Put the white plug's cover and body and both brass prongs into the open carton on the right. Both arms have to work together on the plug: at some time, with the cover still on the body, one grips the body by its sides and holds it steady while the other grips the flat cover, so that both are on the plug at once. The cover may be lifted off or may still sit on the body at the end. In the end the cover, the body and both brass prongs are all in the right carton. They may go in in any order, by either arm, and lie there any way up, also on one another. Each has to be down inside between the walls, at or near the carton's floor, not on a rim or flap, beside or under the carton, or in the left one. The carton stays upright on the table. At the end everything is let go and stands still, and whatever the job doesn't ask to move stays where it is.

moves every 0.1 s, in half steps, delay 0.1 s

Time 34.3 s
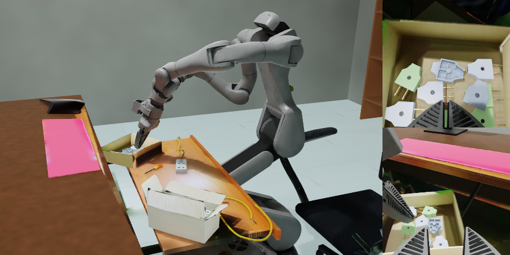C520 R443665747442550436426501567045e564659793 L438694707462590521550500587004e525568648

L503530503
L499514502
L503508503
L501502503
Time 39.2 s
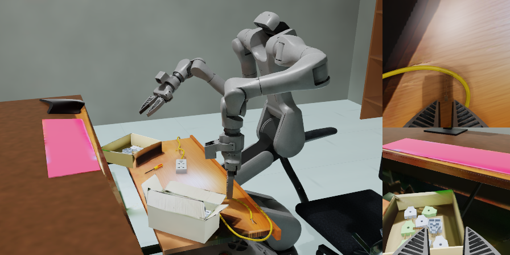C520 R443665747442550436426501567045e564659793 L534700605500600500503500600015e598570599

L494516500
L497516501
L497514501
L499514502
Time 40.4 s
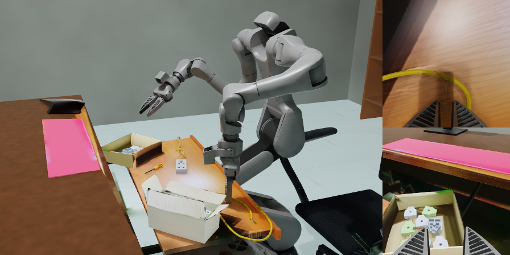C520 R443665747442550436426501567045e564659793 L534704605500600500502500600015e595571599

L504496499
L504496499
L502498501
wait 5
L498500499
L497500497
L497502497
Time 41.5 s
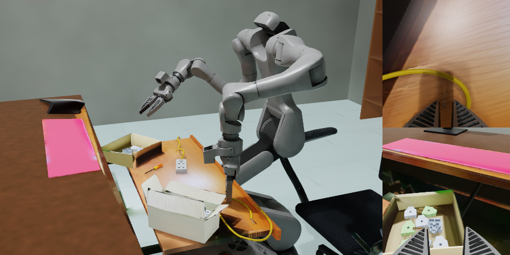C520 R443665747442550436426501567045e564659793 L534704605500600500502500600015e595571599

L495502496
L497502497
hold
hold
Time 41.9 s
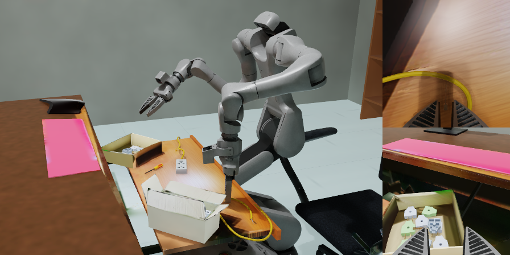C520 R443665747442550436426501567045e564659793 L533704605500600500502500600015e594571599

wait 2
L500504500
L500506500
L498506499
L498506499
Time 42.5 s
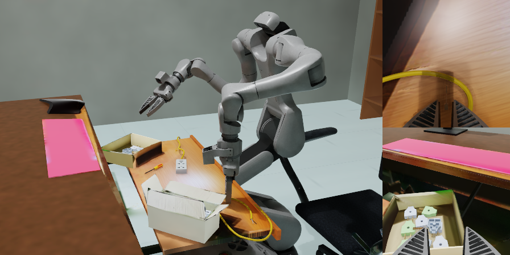C520 R443665747442550436426501567045e564659793 L533704605501600500502500600015e594571599

hold
hold
hold
hold
L499500502500500500491
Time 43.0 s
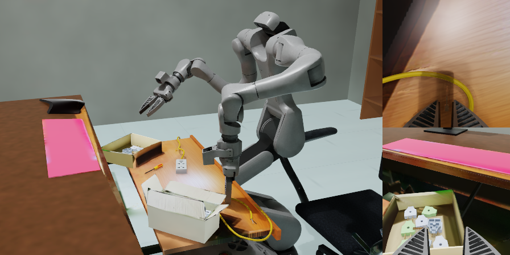C520 R443665747442550436426501567045e564659793 L533705605501600500502500600015e594571599

L499500502500500500491
hold
hold
hold
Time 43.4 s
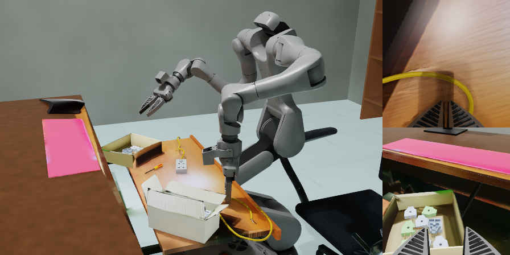C520 R443665747442550436426501567045e564659793 L533705605501600500502500600004e594571599

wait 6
L500486500
L500470500
L481448517501504503500
L460432534500506506500
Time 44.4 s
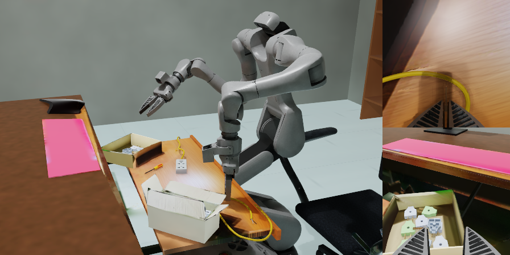C520 R443665747442550436426501567045e564659793 L532701606500600501502499600004e594570599

L438424554501510509500
L423422566500514511500
L411434574500514511500
L403448580502514513500
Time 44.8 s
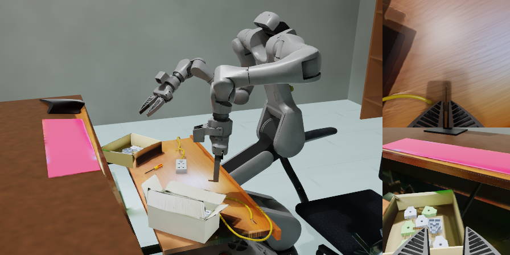C520 R443665747442550436426501567045e564659793 L520687619495600503509497600004e589565600

L399466585502514513500
L400478589502512513500e415468524
L399486591500512511500e411472529
L392482593502512513500
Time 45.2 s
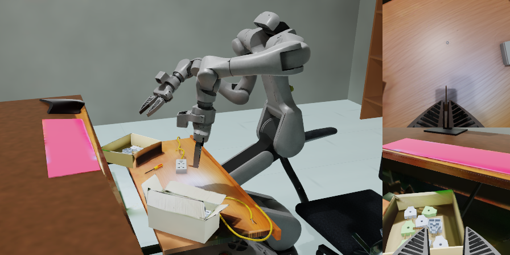C520 R443665747442550436426501567045e564659793 L501682636487599505517497598004e575559603

L398490595502514511500
L405494598503514510500
L404492599503512510500
L406492600503512510500
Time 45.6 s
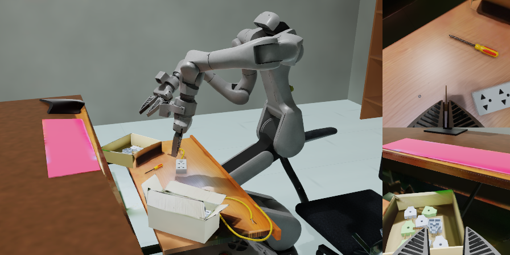C520 R443665747442550436426501567045e564659793 L480679655479597508526498597004e558557611

L404492599503514510500
L403494599503514510500e428522557
L403494597503512510500e431528560
L417506595502512507500
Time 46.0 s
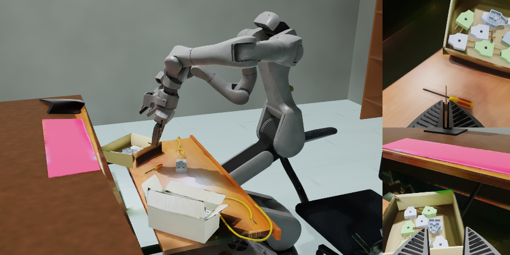C520 R443665747442550436426501567045e564659793 L458675674472595512534498594004e542558623

L416502597503514510500
L414498596503514510500
L426522580503512510500
L440548566503514510500
